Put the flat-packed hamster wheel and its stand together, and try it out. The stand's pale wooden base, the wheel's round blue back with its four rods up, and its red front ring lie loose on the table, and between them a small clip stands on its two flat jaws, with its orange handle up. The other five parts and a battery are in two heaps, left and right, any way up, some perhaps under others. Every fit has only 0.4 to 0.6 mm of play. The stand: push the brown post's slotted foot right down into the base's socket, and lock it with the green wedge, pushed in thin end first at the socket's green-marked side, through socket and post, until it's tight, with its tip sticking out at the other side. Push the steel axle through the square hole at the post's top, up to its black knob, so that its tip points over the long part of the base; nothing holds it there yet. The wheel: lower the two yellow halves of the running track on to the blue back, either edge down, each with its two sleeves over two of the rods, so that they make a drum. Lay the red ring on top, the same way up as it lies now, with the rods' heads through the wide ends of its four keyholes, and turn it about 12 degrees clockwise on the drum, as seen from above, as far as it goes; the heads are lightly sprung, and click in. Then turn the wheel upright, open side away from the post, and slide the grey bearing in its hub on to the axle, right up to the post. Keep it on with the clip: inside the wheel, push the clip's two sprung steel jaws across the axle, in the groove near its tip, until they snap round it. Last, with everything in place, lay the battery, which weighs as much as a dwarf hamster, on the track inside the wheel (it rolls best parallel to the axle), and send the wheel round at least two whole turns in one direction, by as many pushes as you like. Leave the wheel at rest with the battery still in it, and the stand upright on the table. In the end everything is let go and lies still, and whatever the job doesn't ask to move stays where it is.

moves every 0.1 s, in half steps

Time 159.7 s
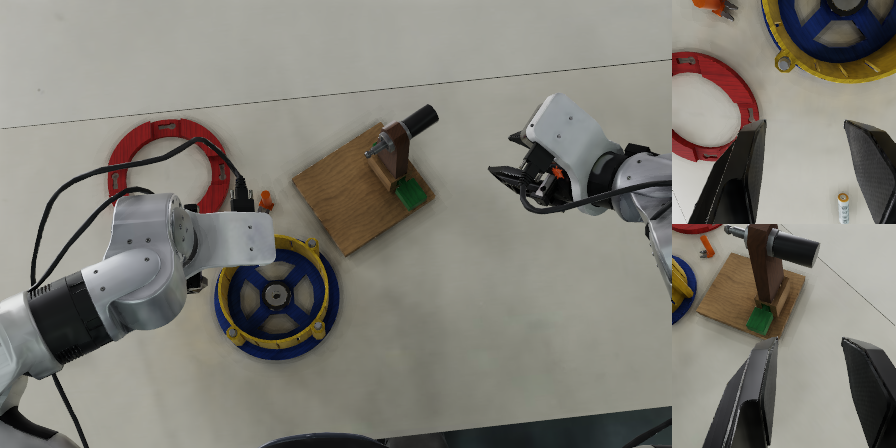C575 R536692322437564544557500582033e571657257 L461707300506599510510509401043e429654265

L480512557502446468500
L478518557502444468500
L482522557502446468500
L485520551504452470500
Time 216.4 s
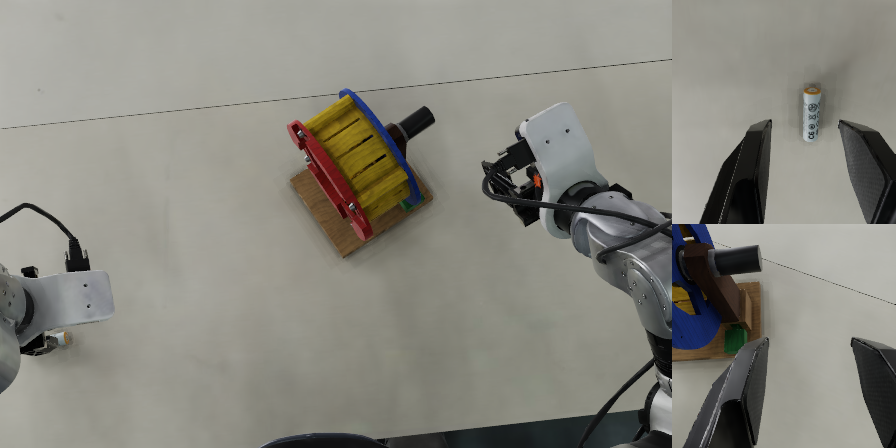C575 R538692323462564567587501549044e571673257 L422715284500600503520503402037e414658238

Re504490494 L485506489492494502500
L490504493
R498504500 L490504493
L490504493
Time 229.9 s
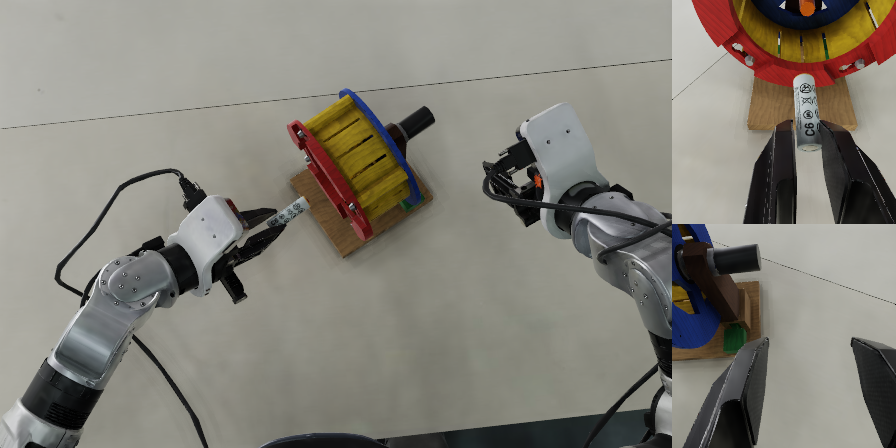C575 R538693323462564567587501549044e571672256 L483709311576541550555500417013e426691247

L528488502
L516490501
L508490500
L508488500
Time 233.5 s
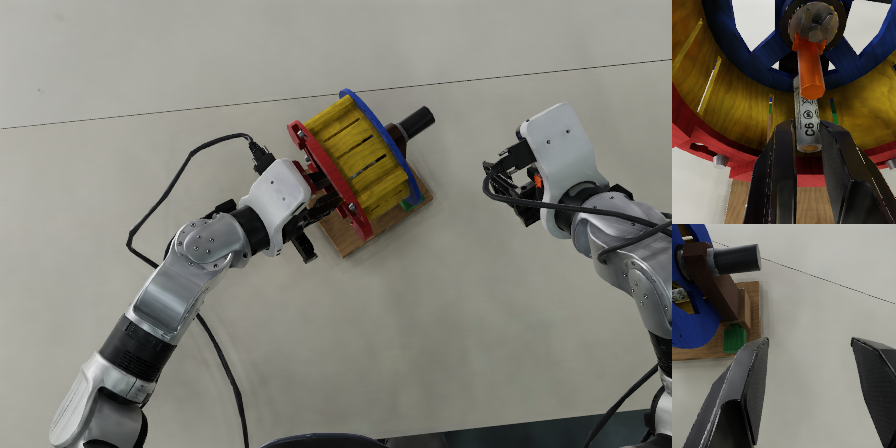C575 R538693323462564567587501549044e571672256 L500710322580531552555499416013e440696258

hold
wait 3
L500500500500500500514
L500500498500500500510
L500500498500500500506
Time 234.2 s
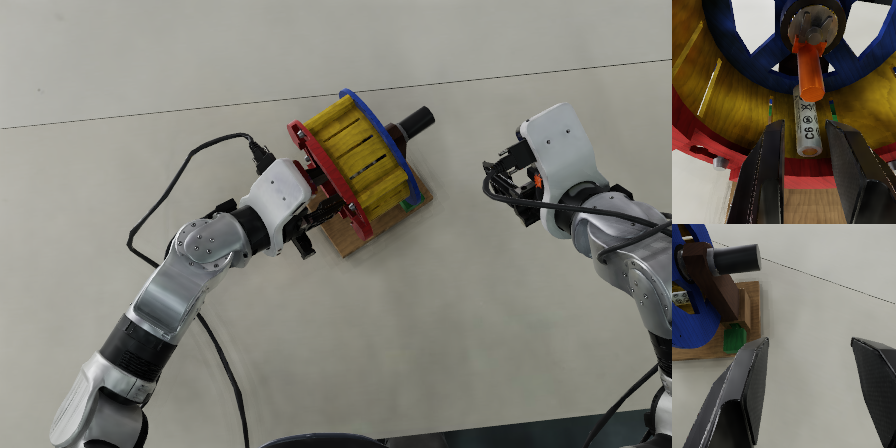C575 R538693323462564567587501549044e571672256 L500709322580530552554499416022e440696257

hold
hold
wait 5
L490500493
L481496489
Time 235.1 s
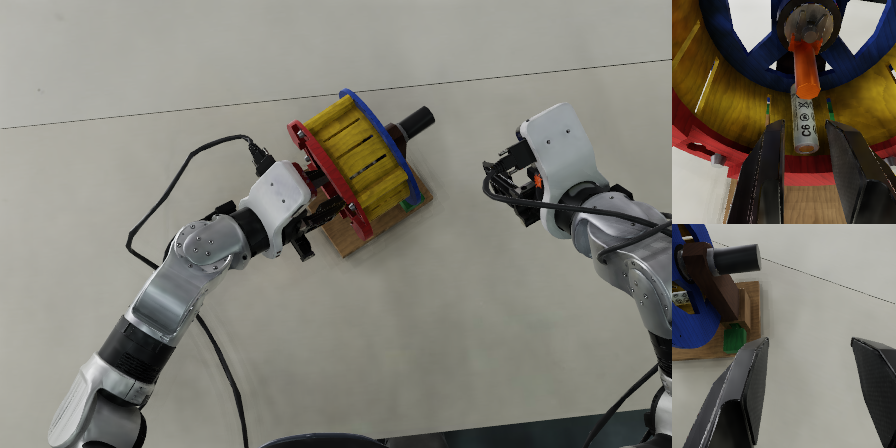C575 R538693323462564567587501549044e571672256 L500710321580531552554500416022e439696257

L465492478
L458488471
L476496464500508494489
L500504462503516490489
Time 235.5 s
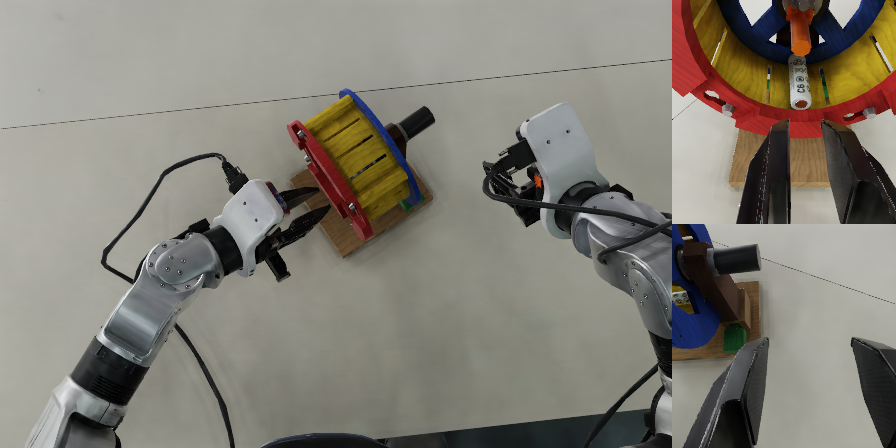C575 R538693323462564567587501549044e571672256 L494710316581530550553499415014e434696252

L510508467505518490484
L508512470504516494489
L505512478502512498500
L503510484502508498500
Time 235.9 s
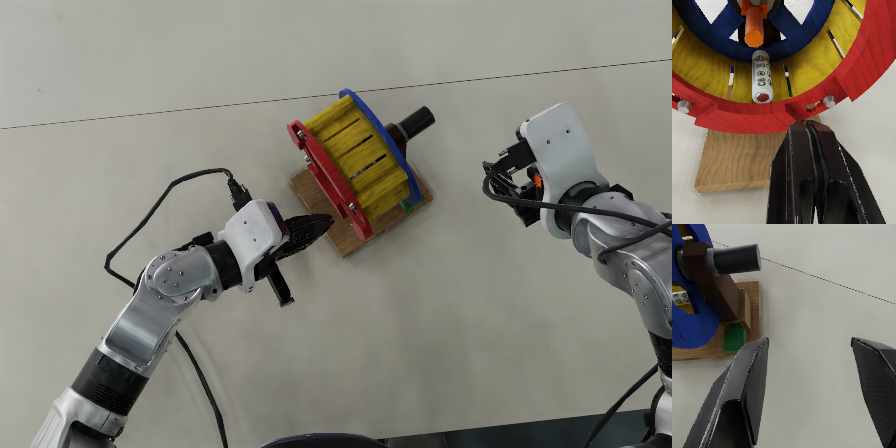C575 R538693323462564567587501549044e571672256 L496711311587526543545499411000e434697249

L500508492
L498504496
hold
hold
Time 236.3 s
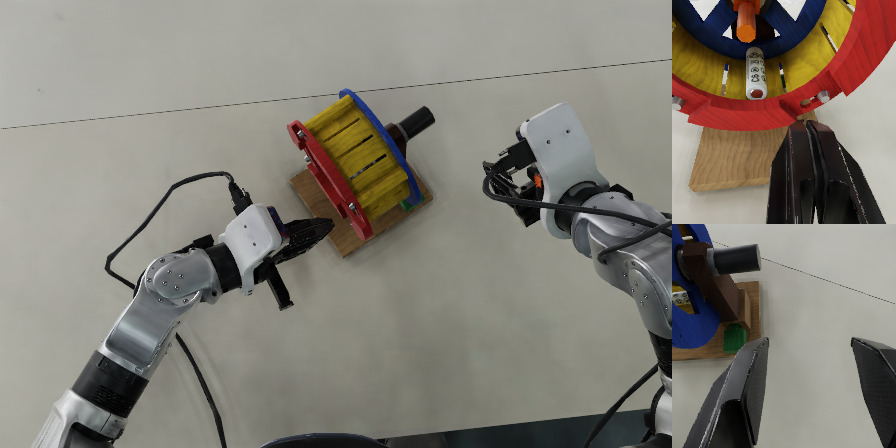C575 R538693323462564567587501549044e571672256 L496712310587526542544499410000e434698249

L508504502
L518508507
L519506511
L517502513
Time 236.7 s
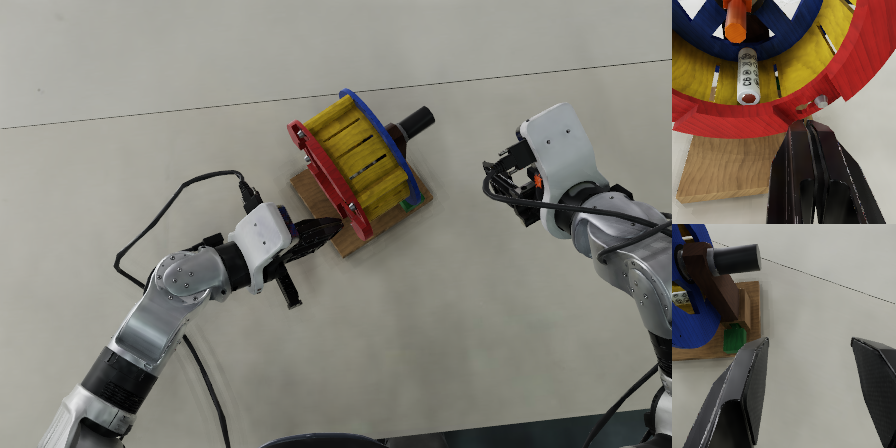C575 R538693323462564567587501549044e571672256 L499713311587525541543498410000e435698250

L509500509
L506500504
hold
hold
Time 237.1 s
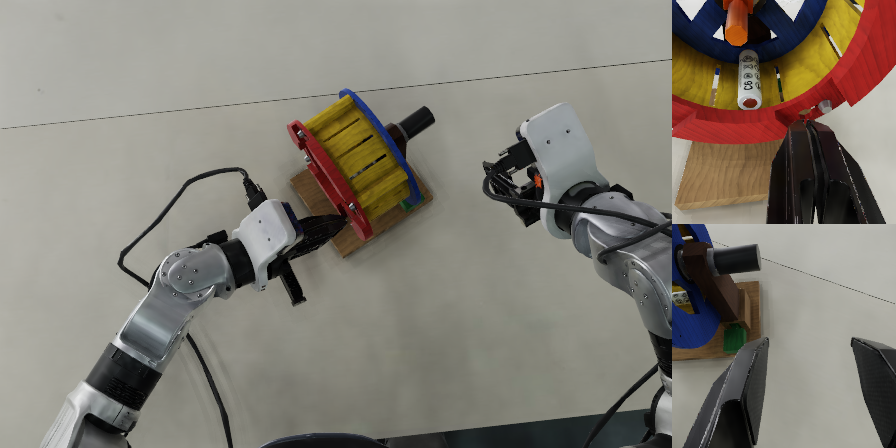C575 R538693323462564567587501549044e571672256 L499713312587526541543498410000e436698251

hold
hold
hold
hold
L495508510498494500500
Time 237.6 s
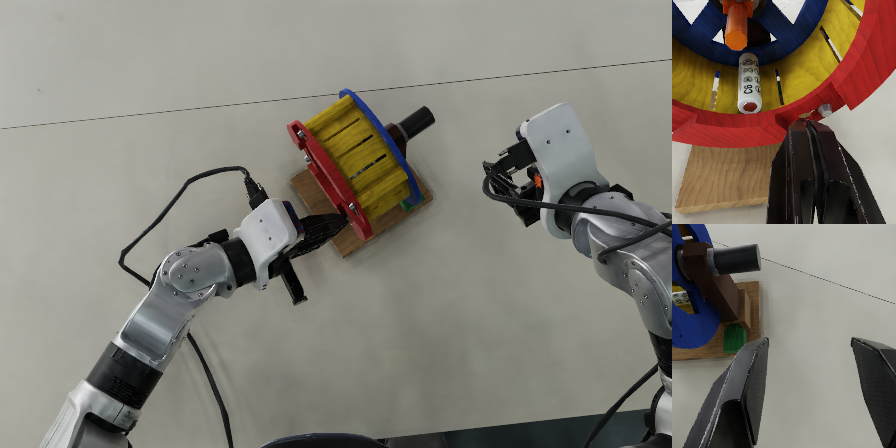C575 R538693323462564567587501549044e571672256 L500713312587526542544498410000e436698251

L489514519498486504500
L476516539498476504500
L465514552500470504500
L454496565504462498500
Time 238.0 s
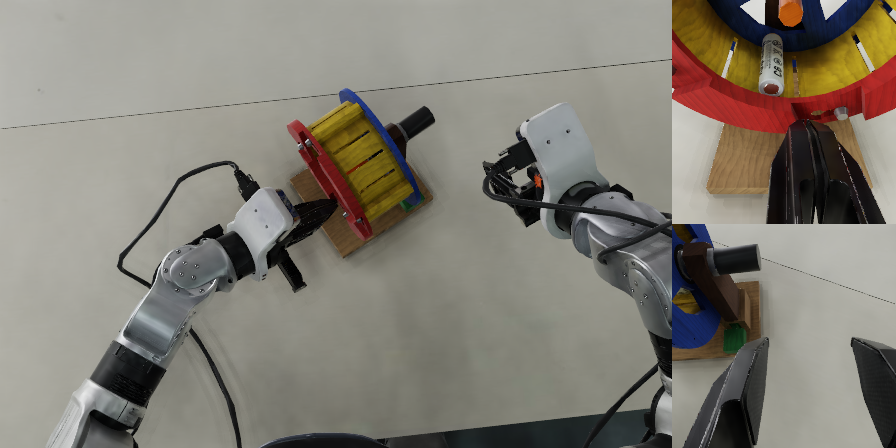C575 R538693323462564567587501549044e571672256 L496715318580528553556499417000e438699252

L448478571508458493500
L450452565515460483500
L452434557520466475500
L464414536526476470500
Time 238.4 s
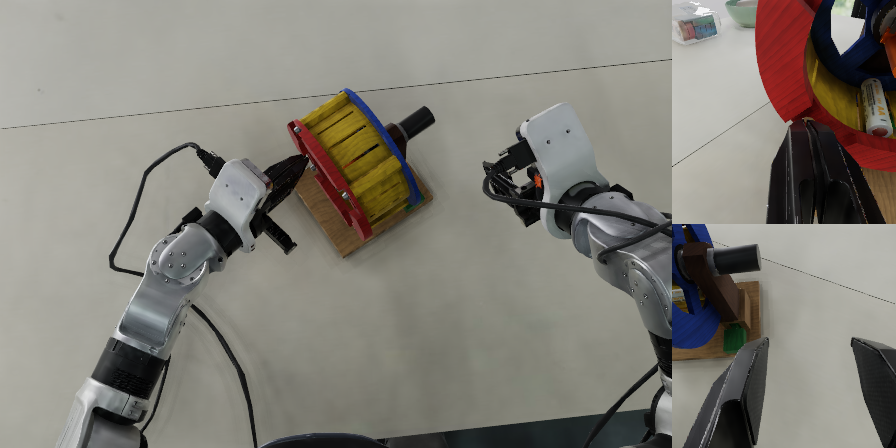C575 R538693323462564567587501549044e571672256 L488708329568515572573500431000e439700252

L473408518528484466500
L490406493530498464500
L501404476532510464500
L515416457528522470500
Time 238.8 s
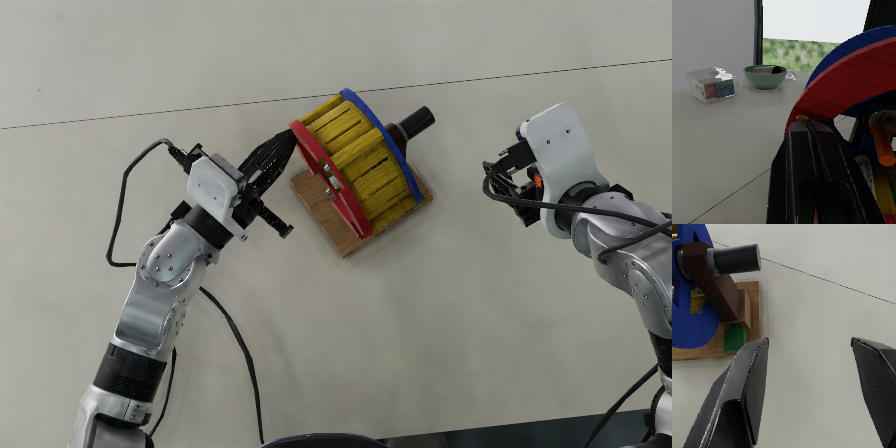C575 R538693323462564567587501549044e571672256 L487692329568489573573496432000e440701251

L526426441528530474500
L538450428521538483500
L545468423517542491500
L551496421508544504500
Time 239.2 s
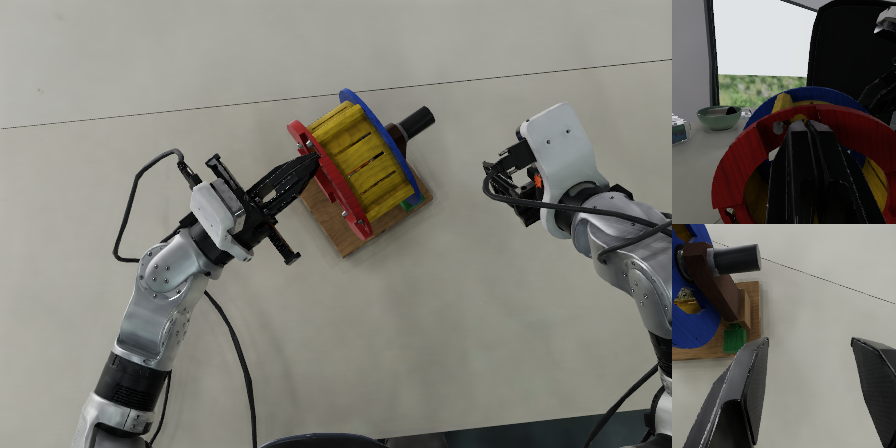C575 R538693323462564567587501549044e571672256 L493683318580475554556500417000e440702249

L551520421501544512500
L546546431493540522500
L544564441488534527500
L532582462484524535500
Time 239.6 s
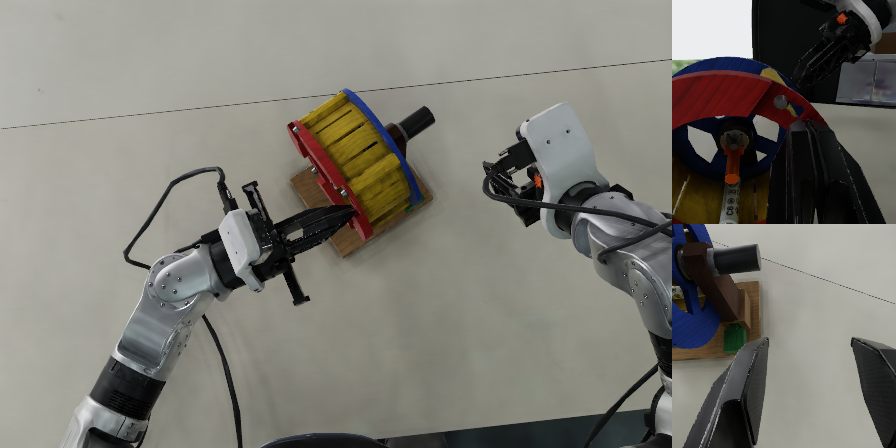C575 R538693323462564567587501549044e571672256 L501691307593487535536502407000e438701248

L525592478481514541500
L508594502479502541500
L497596518477490541500
L479584541480478535500
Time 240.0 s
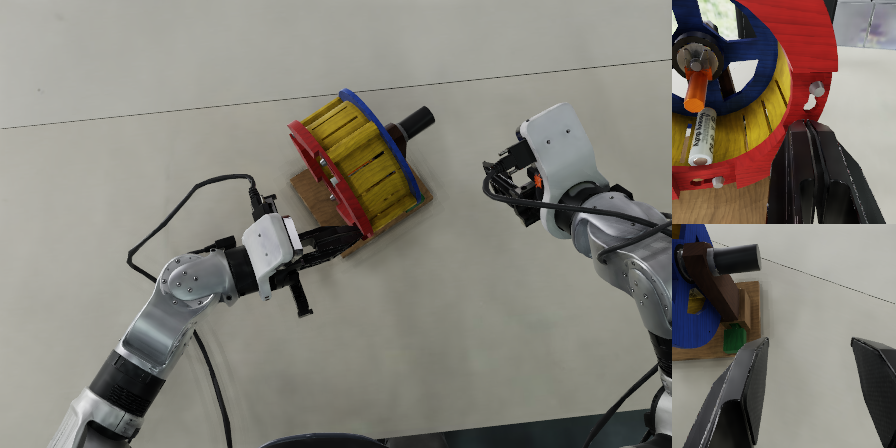C575 R538693323462564567587501549044e571672256 L503706307593514534535499406000e437699250

L469574554482468531500
L456552567489460521500
L451534573493456514500
L447502577502456502500
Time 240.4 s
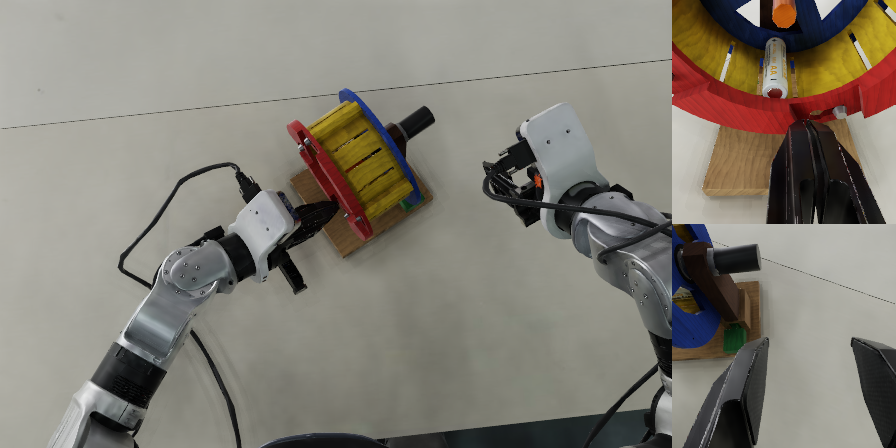C575 R538693323462564567587501549044e571672256 L496715318580528553555499417000e438699251

L445480577506456494500
L448452565515460483500
L453434555520466475500
L464416536526476468500
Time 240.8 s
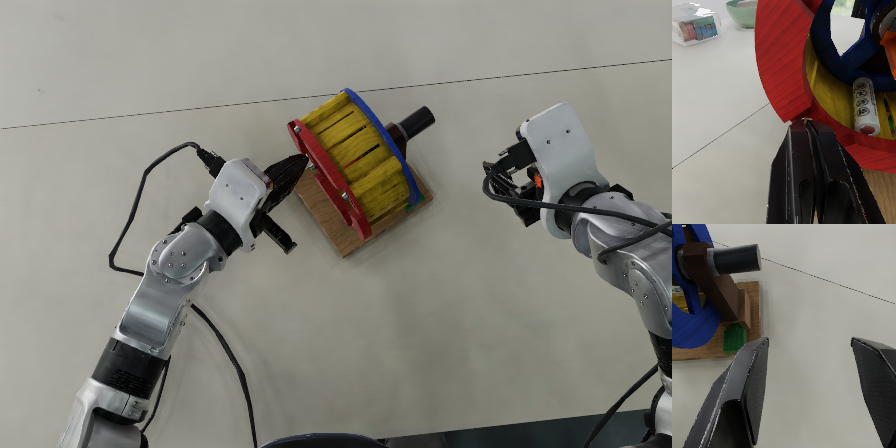C575 R538693323462564567587501549044e571672256 L488707329568515572573500431000e439700252

L473410518528486464500
L488406493530498464500
L499404478530508466500
L517416455528522470500
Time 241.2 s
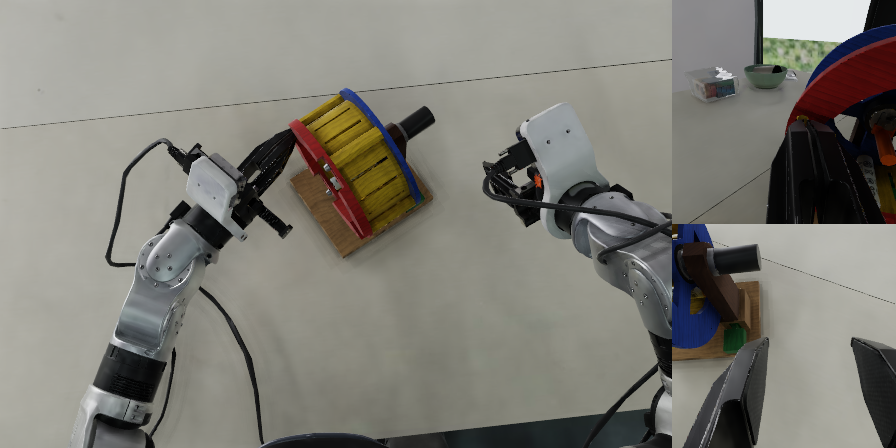C575 R538693323462564567587501549044e571672256 L486692329568490573573496432000e440701250

L528424442528530474500
L538450428521538483500
L545468423517542491500
L549498421508544502500
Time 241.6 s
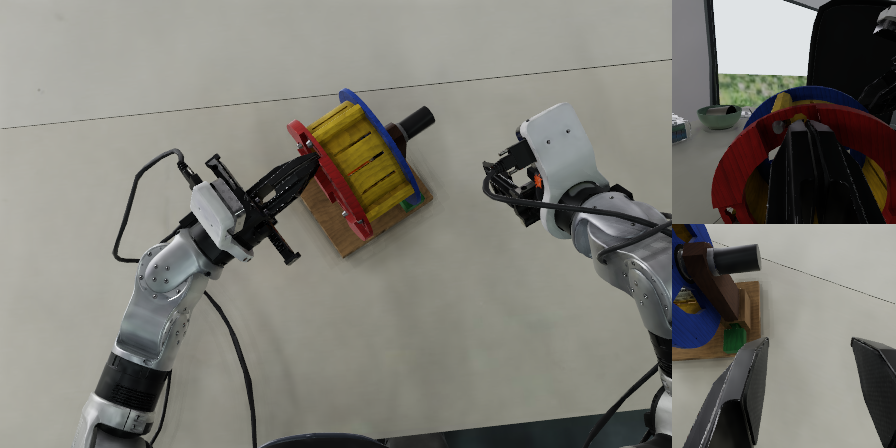C575 R538693323462564567587501549044e571672256 L493684318580475554556499417000e440702249

L551518421503544512500
L546544431495540522500
L544564441488536529500
L532582462482524535500
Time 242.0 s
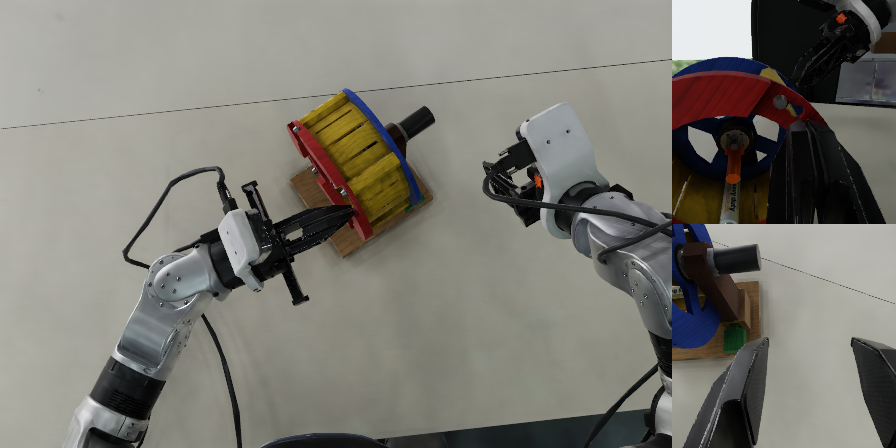C575 R538693323462564567587501549044e571672256 L501691307593488535536502407000e438701248

L525592478479514541500
L510594501479500541500
L497594518479490541500
L479584541480478535500
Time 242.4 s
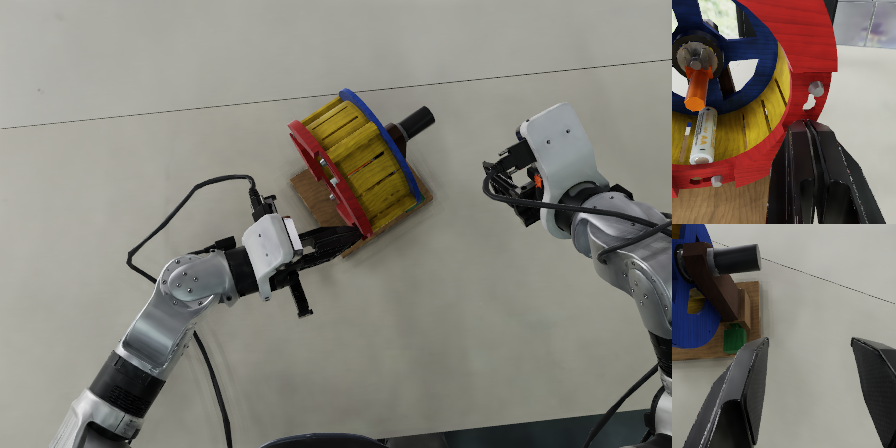C575 R538693323462564567587501549044e571672256 L503706307593514534535499406000e437700250

L469574554482470531500
L458552568489460521500
L451534573493456514500
L447502575502456500500
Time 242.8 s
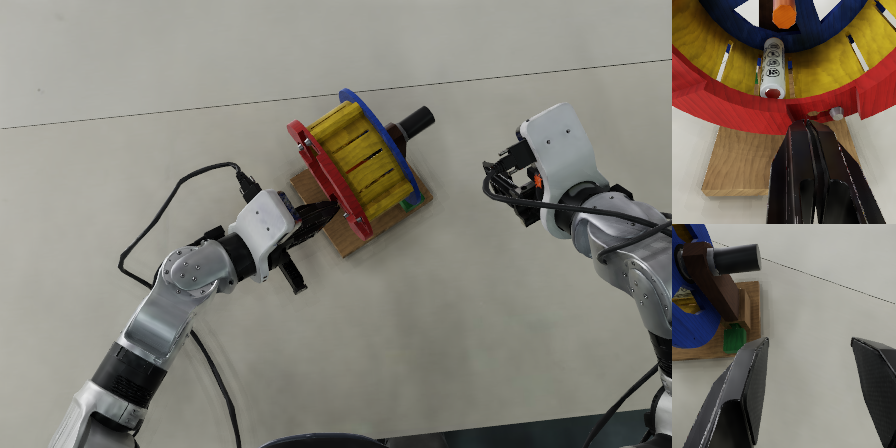C575 R538693323462564567587501549044e571672256 L496715318580528553555499417000e438699251

L443480577508456493500
L448452567515460483500
L452434557519464477500
L464416536526476470500
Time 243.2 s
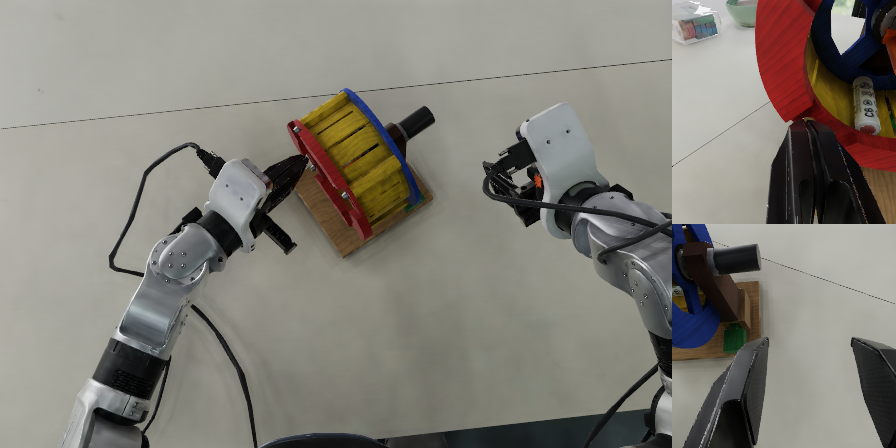C575 R538693323462564567587501549044e571672256 L488707329568516572573500431000e440700252

L473408518528486464500
L488406493530498464500
L499406476530508466500
L517414455530522470500
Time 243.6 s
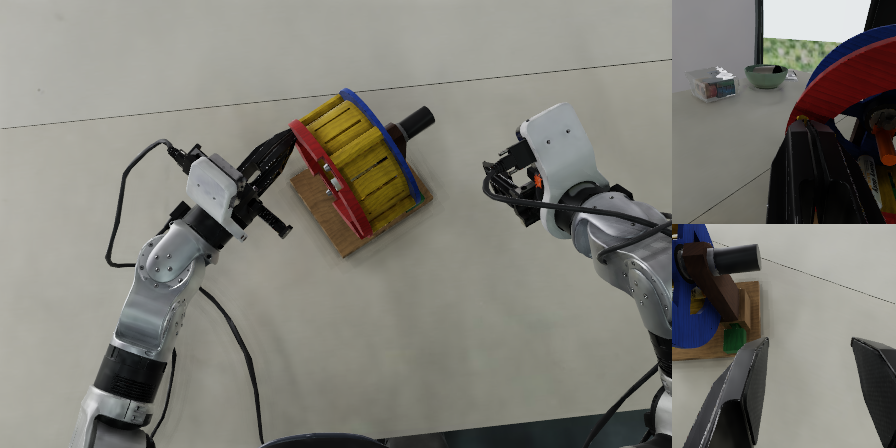C575 R538693323462564567587501549044e571672256 L486692329568489573573497432000e441701250

L528424442528530474500
L532454440519532483500
L532474442515532491500
L525490457508524494500
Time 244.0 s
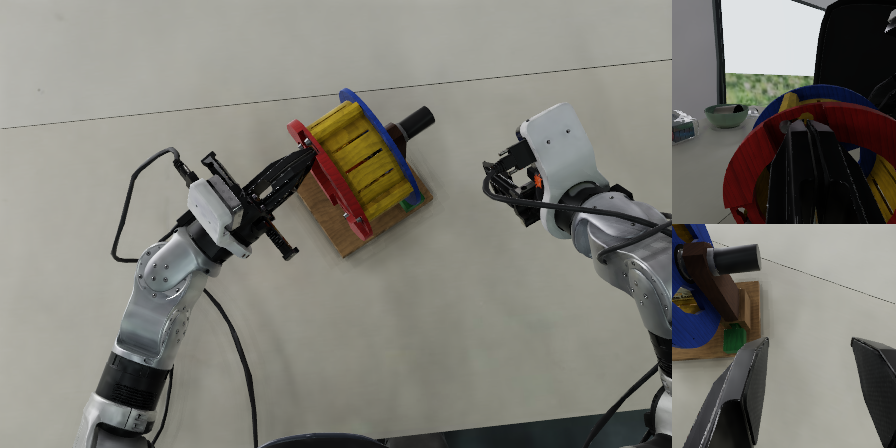C575 R538693323462564567587501549044e571672256 L492684320578475558560499420000e441702249

L518498469504516498500
L509502485500508498500
L505502490
L500502494
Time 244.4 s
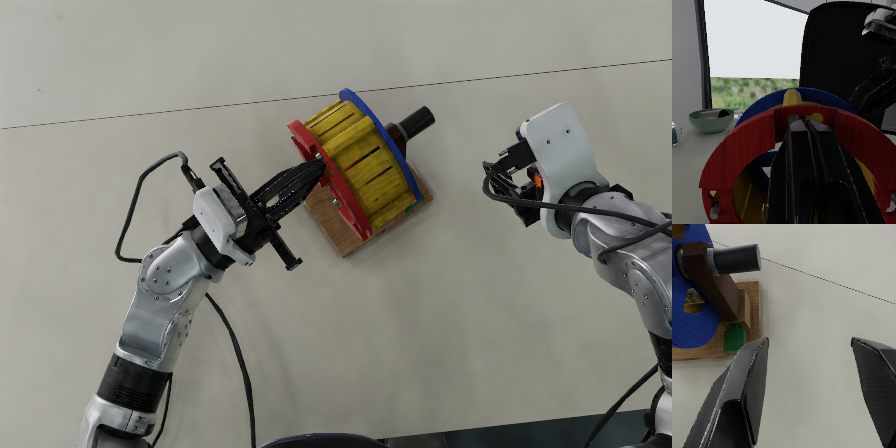C575 R538693323462564567587501549044e571672256 L493684318580474554556499417000e441702249

L500502496
L500502496
L500502496
hold
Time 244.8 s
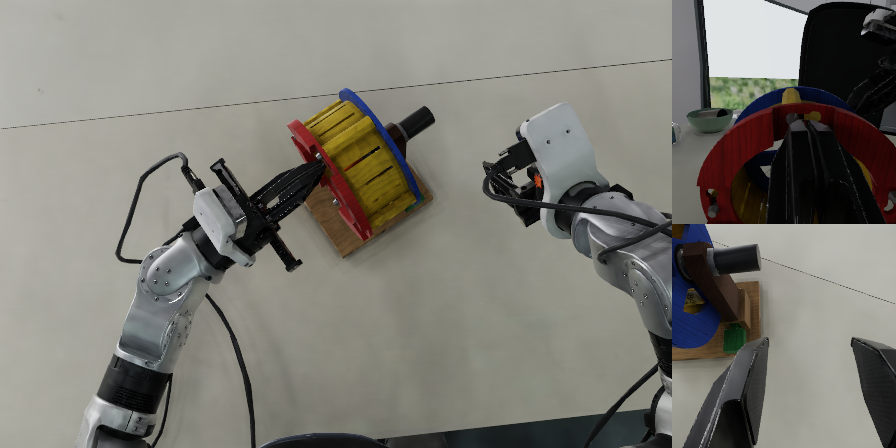C575 R538693323462564567587501549044e571672256 L493684317580474554555499417000e441702248

hold
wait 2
L483510489500500504520
L465522480498500508520
L452554473489498517533
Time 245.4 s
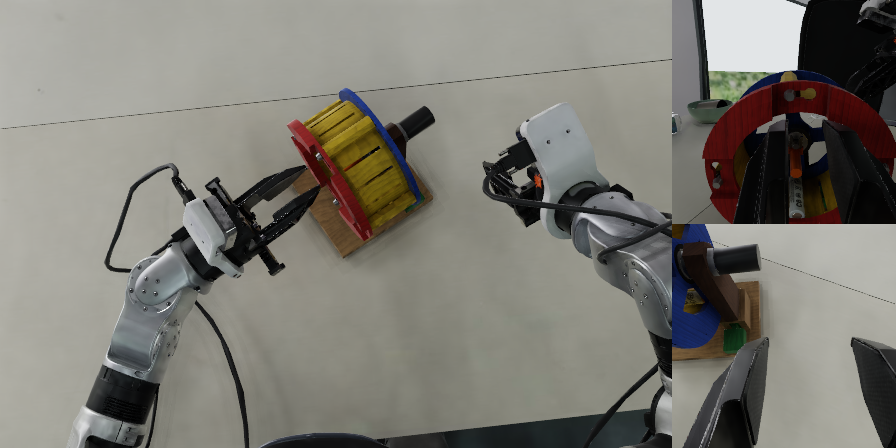C575 R538693323462564567587501549044e571672256 L490688314581478554555499417023e438702245

L450578473485498523522
L455584475482500525511
L461576480486500525500
L469560486489498521500
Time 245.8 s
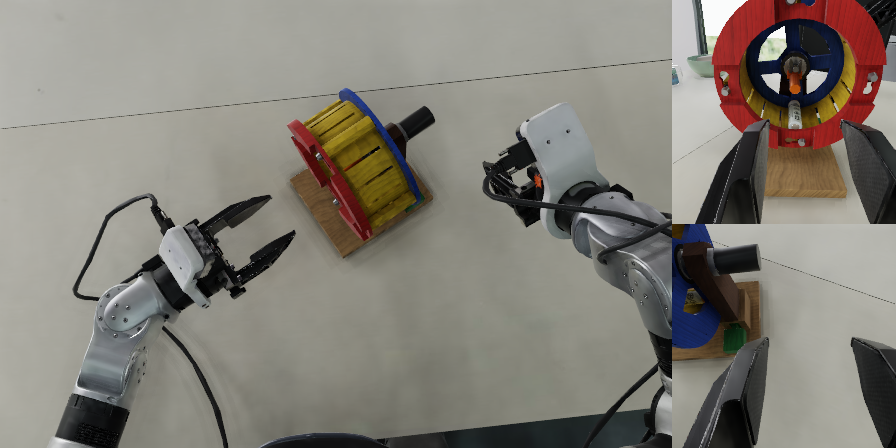C575 R538693323462564567587501549044e571672256 L482702309583495555555498416039e433701239

L475546490493498516500
L484524497495498510500
L490512501
L494506502
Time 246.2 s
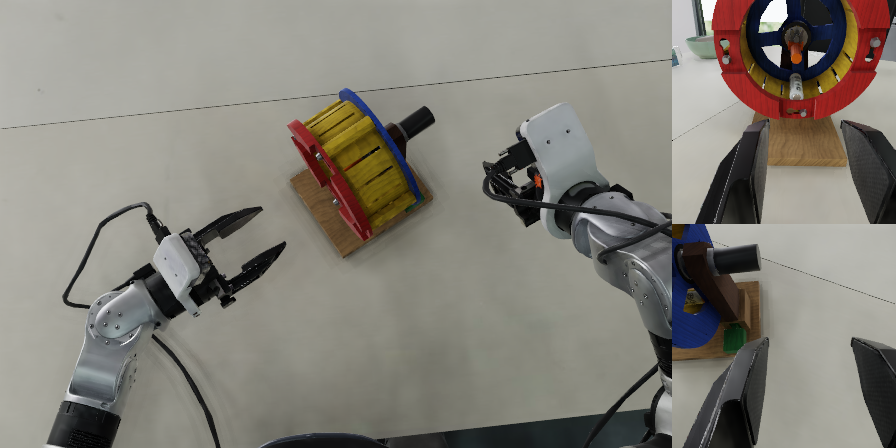C575 R538693323462564567587501549044e571672256 L480705308584501555555499416039e431700237

L496504502
L496504502
L496504502
L496504502
L496502502
hold
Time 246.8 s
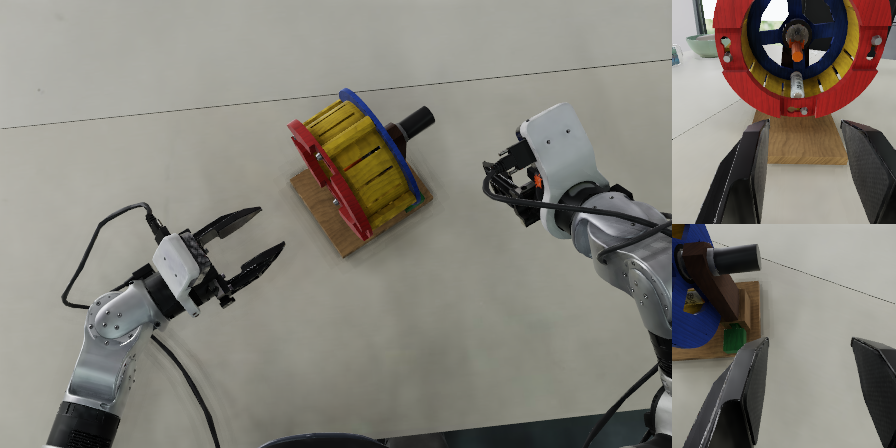C575 R538693323462564567587501549044e571672256 L480706308583501555555499417039e431700237

hold
hold
hold
hold
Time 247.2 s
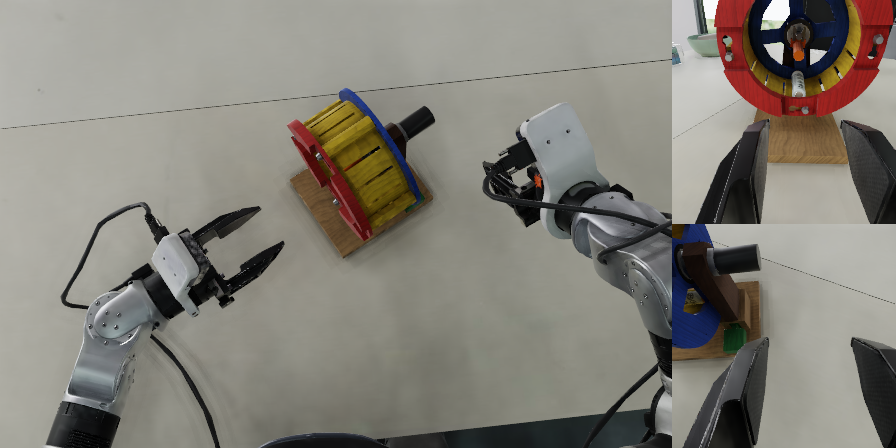C575 R538693323462564567587501549044e571672256 L480706308583501555555499417040e431700237

hold
hold
hold
hold
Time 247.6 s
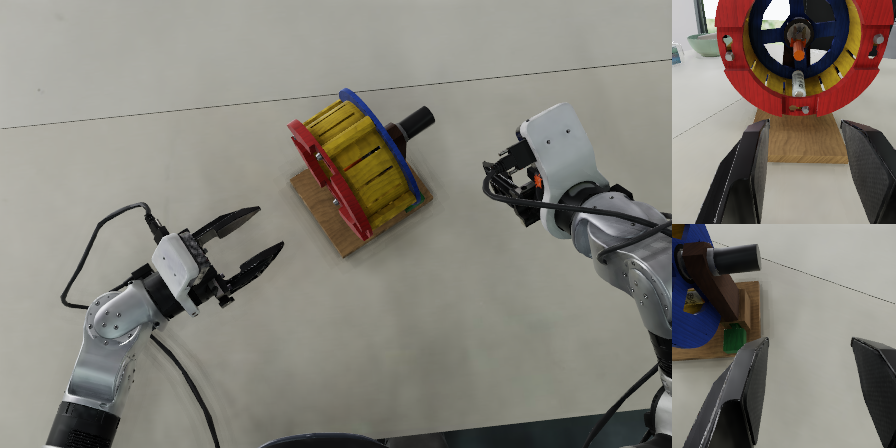C575 R538693323462564567587501549044e571672256 L480706308583501555556499417040e431700237

hold
hold
hold
hold
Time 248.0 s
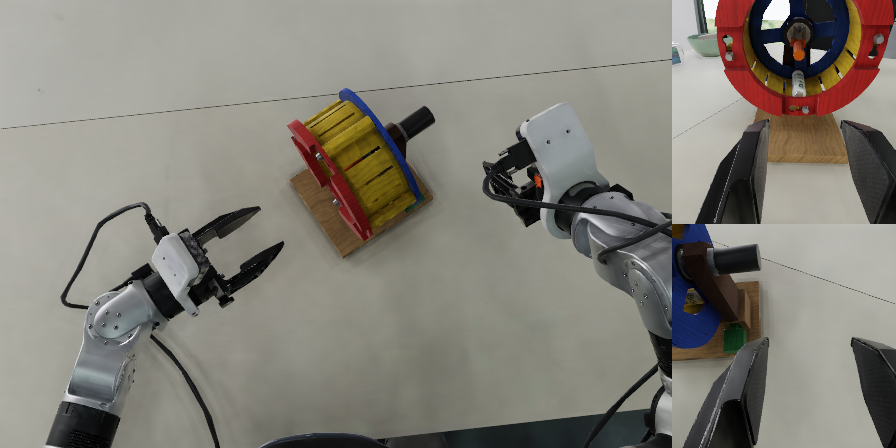C575 R538693323462564567587501549044e571672256 L480706308583501556556499417040e431700237

done
